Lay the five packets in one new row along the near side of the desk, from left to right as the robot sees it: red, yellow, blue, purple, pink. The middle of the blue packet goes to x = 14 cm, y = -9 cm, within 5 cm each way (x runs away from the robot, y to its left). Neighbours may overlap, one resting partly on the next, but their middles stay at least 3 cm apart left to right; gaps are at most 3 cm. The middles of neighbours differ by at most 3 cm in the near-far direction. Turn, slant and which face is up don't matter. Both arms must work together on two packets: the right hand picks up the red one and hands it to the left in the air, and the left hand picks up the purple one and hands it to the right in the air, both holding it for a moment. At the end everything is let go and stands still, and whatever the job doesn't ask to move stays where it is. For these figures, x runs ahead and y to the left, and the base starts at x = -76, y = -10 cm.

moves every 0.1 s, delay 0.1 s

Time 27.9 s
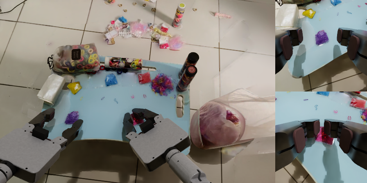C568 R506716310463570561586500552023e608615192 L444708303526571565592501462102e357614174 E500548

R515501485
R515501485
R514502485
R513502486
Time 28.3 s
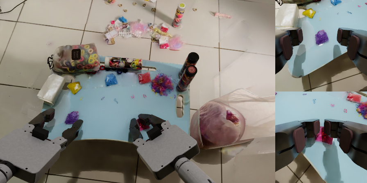C568 R511716304463570561586500552023e613615187 L444708303526571565593501462102e357614174 E500548

R510502489
R507501493
R504501496
R502501498
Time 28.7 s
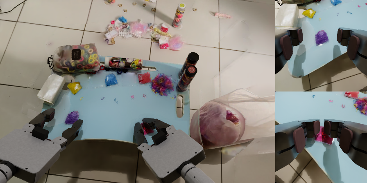C568 R514716301463570561586500552023e616614184 L443708304526571565593501462102e358614173 E500548

hold
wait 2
L501501501500499499460
L501502503501500500460
L503504506501500500470
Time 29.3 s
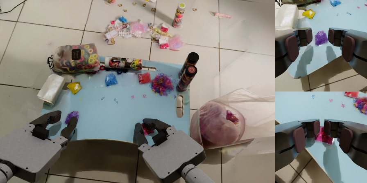C568 R514716301463570561586500552023e616614184 L444708304527570566593500462062e359614174 E500548

L505505508500500500463
L507506510
L507505512500500500507
L507506511
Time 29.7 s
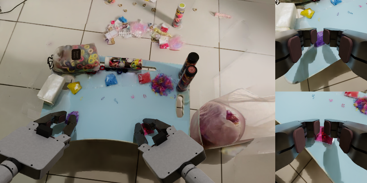C568 R514716301463570561586500552023e616614184 L446711306526571566593500462024e361615175 E500548

L507506511
L506508510
L505509510
L503510507e511503500
